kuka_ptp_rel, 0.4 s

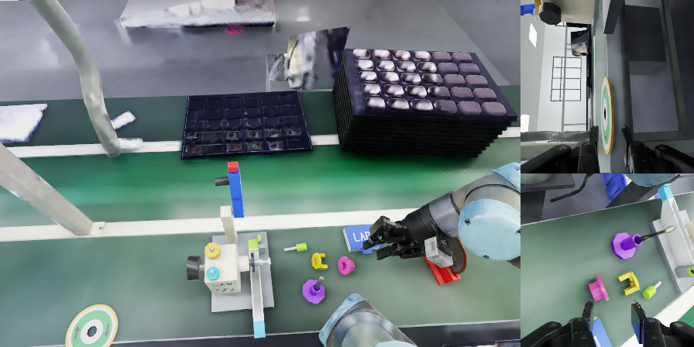R joints 42 -110 137 -93 -72 -30, 288 -258 127, -3 50 -86, 37 81 46, 42. L joints 188 -55 140 -100 -154 76, 76 465 10, 95 -29 -13, -12 3 -99, 26. Camera 86 26 770, 56 -3 -83, -5 -100 0

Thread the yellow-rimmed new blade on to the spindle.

R: PTP_REL {A1 -2.75, A2 3.23, A3 -1.46, A4 5.95, A5 1.91, A6 21.36}
R: GRIP(41.5)
L: PTP_REL {A1 0.48, A2 4.62, A3 -2.96, A4 7.77, A5 0.38, A6 8.24}
L: GRIP(26.3)
